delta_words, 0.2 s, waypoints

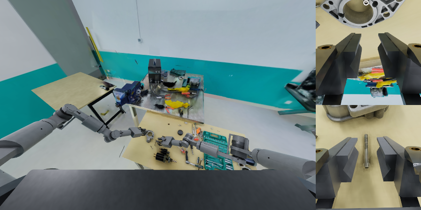R -4 926 400, -59 71 39, 55 0 83, 23. L -134 836 459, 48 74 47, -70 0 71, 20. Base. Camera 959, -1 70 71, 100 1 0

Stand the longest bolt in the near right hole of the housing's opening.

R down 3 near 1 tipaway 0 open 2 L right 0 tipaway 0 open 2 B500500500
